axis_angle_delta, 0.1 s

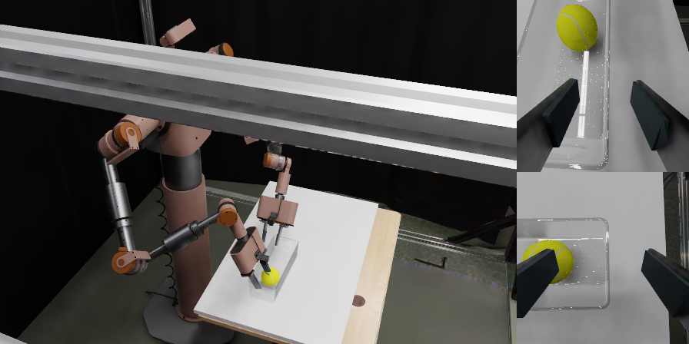R 482 -379 106, 42 -3 -91, -6 -100 0, 75. L 444 -180 88, 0 -64 -76, -100 4 -3, 45. Camera 865 -1476 1328, -28 78 -56, 94 34 0

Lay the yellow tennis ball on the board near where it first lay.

right position: 0.3 2.2 2.8; rotation: 0.14 -0.53 0.84 0.5; gripper: 7.8
left position: -0.1 -0.1 2.0; rotation: -0.09 0.02 -1.00 0.5; gripper: 6.1
